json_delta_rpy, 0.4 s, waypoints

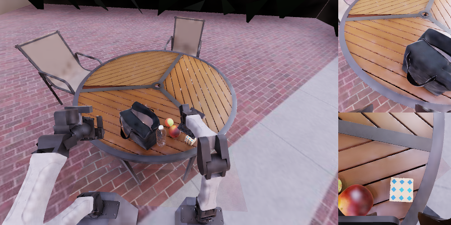R 408 -193 124, 35 -30 -89, -61 -79 2, 74. L 276 279 307, 76 7 -65, 10 -100 0, 74. Camera -56 -70 883, 65 0 -76, 5 -100 3

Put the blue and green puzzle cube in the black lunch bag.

{"right": {"position": {"x": 8.5, "y": -20.2, "z": -41.4}, "rotation": {"roll": -0.4, "pitch": -1.0, "yaw": -3.3}}, "left": {"position": {"x": 0.1, "y": 0.0, "z": 0.1}, "rotation": {"roll": 0.0, "pitch": -0.1, "yaw": 0.0}}}
